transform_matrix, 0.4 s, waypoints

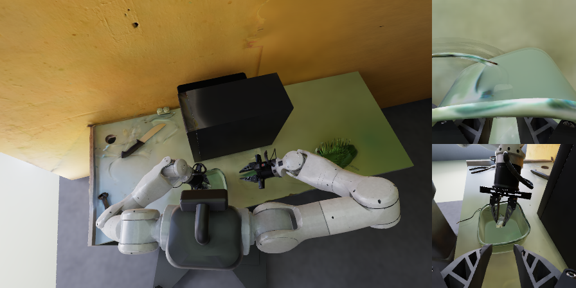R 237 -147 171, -2 82 -58, 100 3 0, 28. L 227 14 40, -9 -52 -85, 98 -17 0, 19. Camera -47 -40 1197, 39 1 -92, -2 -100 -2
right matrix: -0.022 0.999 -0.023 0.237 0.575 0.032 0.817 -0.147 0.818 0.005 -0.576 0.171; gripper: 0.028
left matrix: 0.147 0.985 -0.091 0.227 0.835 -0.174 -0.522 0.014 -0.530 0.001 -0.848 0.040; gripper: 0.019

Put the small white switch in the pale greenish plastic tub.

right matrix: -0.021 1.000 -0.022 0.236 0.575 0.031 0.817 -0.147 0.818 0.005 -0.576 0.171
left matrix: 0.147 0.985 -0.089 0.226 0.837 -0.172 -0.520 0.015 -0.527 0.003 -0.850 0.028; gripper: 0.029
